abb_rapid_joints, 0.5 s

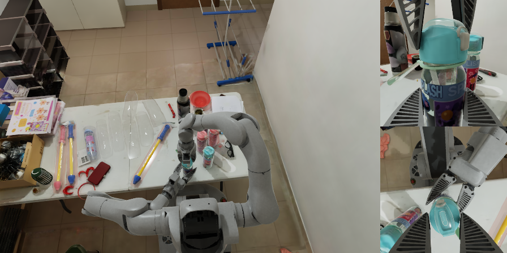R joints 69 5 -146 -100 37 26 39, 391 24 226, -2 0 -100, 7 100 0, 61. L joints 22 63 126 -121 -33 -31 49, 401 13 118, 78 -57 -25, -59 -81 1, 83. Camera -167 40 1472, 53 -3 -84, -8 -100 -1
T_ROB_R: MoveAbsJ [68.7,5.5,-145.8,-99.8,36.6,25.8,39.3], vmax, fine, tool0;
T_ROB_R: g_MoveTo 61.3;
T_ROB_L: MoveAbsJ [21.8,62.8,125.7,-120.8,-33.3,-30.7,48.9], vmax, fine, tool0;
T_ROB_L: g_MoveTo 83.1;

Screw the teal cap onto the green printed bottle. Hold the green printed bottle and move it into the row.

T_ROB_R: MoveAbsJ [69.8,4.0,-144.4,-104.5,50.5,10.2,42.5], vmax, fine, tool0;
T_ROB_R: g_MoveTo 20.6;
T_ROB_L: MoveAbsJ [22.2,62.4,125.5,-120.1,-33.3,-31.2,49.5], vmax, fine, tool0;
T_ROB_L: g_MoveTo 37.6;
